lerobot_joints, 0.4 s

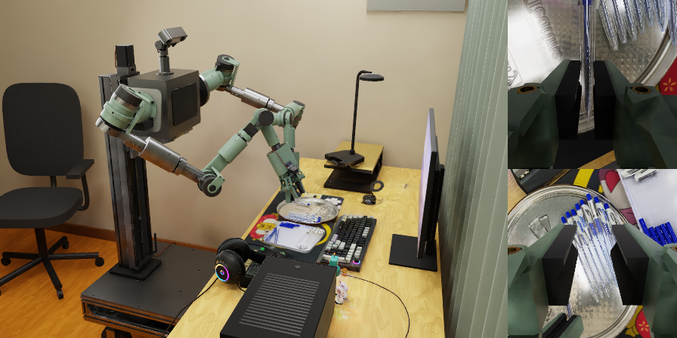R joints 149 -113 -97 -78 -8 108 66, 509 3 135, 44 9 -89, -45 -84 -31, 22. L joints 23 74 -17 -96 -64 80 -66, 447 109 54, 10 -19 -98, -40 -91 14, 8. Camera 943 -1674 859, -32 88 -34, 94 35 0
{"right_j1.pos": 148.7, "right_j2.pos": -112.6, "right_j3.pos": -97.4, "right_j4.pos": -78.2, "right_j5.pos": -8.2, "right_j6.pos": 108.3, "right_j7.pos": 65.7, "right_grip.pos": 29, "left_j1.pos": 22.5, "left_j2.pos": 73.8, "left_j3.pos": -17.0, "left_j4.pos": -96.2, "left_j5.pos": -63.9, "left_j6.pos": 79.8, "left_j7.pos": -66.1, "left_grip.pos": 10}

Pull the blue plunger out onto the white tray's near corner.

{"right_j1.pos": 150.8, "right_j2.pos": -113.7, "right_j3.pos": -105.6, "right_j4.pos": -69.9, "right_j5.pos": -5.4, "right_j6.pos": 99.4, "right_j7.pos": 73.8, "right_grip.pos": 31, "left_j1.pos": 32.3, "left_j2.pos": 63.5, "left_j3.pos": -21.3, "left_j4.pos": -105.2, "left_j5.pos": -57.2, "left_j6.pos": 65.5, "left_j7.pos": -48.2, "left_grip.pos": 0}
